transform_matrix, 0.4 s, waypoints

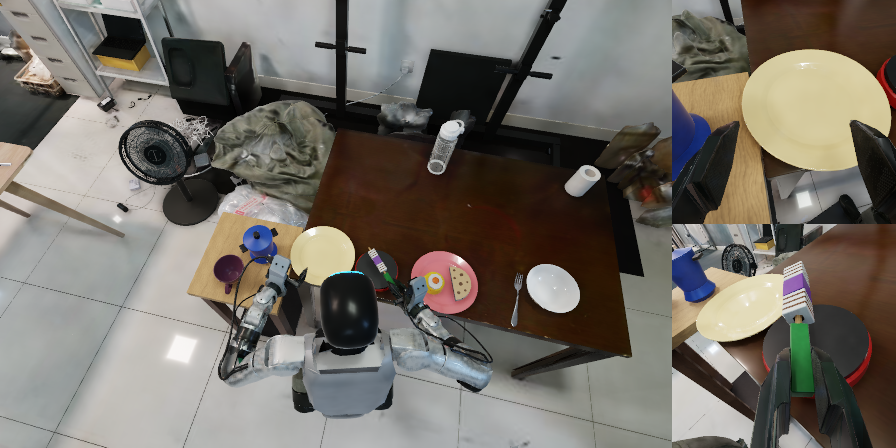R 230 -164 98, 85 49 -21, 43 -86 -27, 15. L 302 140 117, 79 -50 -35, -53 -85 1, 79. Camera -149 32 1163, 49 -3 -87, -6 -100 0
right matrix: 0.309 0.430 0.848 0.230 -0.141 -0.861 0.488 -0.164 0.941 -0.270 -0.206 0.098; gripper: 0.015
left matrix: 0.304 -0.525 0.795 0.302 -0.174 -0.851 -0.496 0.140 0.936 0.012 -0.351 0.117; gripper: 0.079

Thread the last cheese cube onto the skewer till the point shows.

right matrix: 0.399 0.260 0.879 0.232 -0.323 -0.858 0.400 -0.157 0.858 -0.444 -0.258 0.066; gripper: 0.000
left matrix: 0.308 -0.525 0.794 0.301 -0.175 -0.851 -0.495 0.140 0.935 0.014 -0.354 0.116
